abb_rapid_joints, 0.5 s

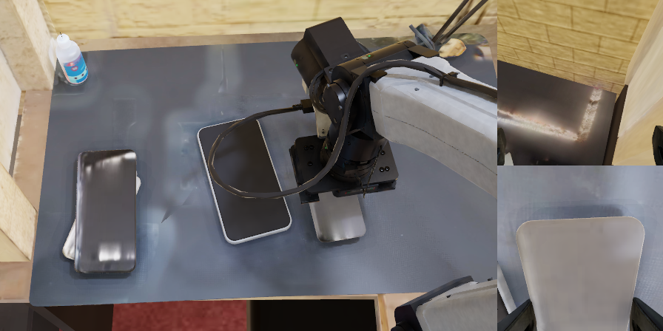R joints 4 82 42 -49 0 14, 213 -216 34, 2 0 -100, -18 -98 0, 60. L joints 19 51 65 -49 16 10, 271 274 313, 83 -1 -56, 0 -100 2, 98. Camera -5 4 721, 37 -18 -91, -36 -93 4
T_ROB_R: MoveAbsJ [3.7,81.8,42.3,-49.5,0.0,14.2], vmax, fine, tool0;
T_ROB_R: g_MoveTo 60.5;
T_ROB_L: MoveAbsJ [19.0,51.2,65.3,-49.3,16.2,9.8], vmax, fine, tool0;
T_ROB_L: g_MoveTo 98.2;

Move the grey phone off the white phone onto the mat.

T_ROB_R: MoveAbsJ [3.9,82.7,40.4,-47.6,0.1,12.9], vmax, fine, tool0;
T_ROB_R: g_MoveTo 54.6;
